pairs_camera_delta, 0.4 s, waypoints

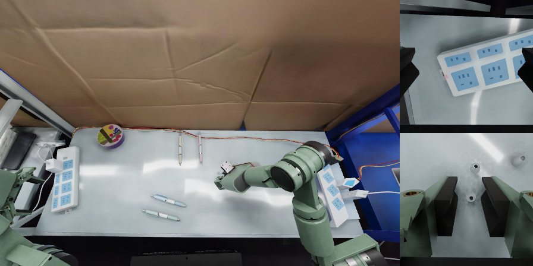R 85 163 626, -22 25 94, 77 -55 33, 20. L -508 197 523, -3 46 89, -3 -89 46, 75. Camera 654, 2 -47 -88

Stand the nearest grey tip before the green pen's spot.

R: position x=+0 y=+2 z=+4 rotation rx=-0.1 ry=+0.1 rz=+0.6 grip=+1
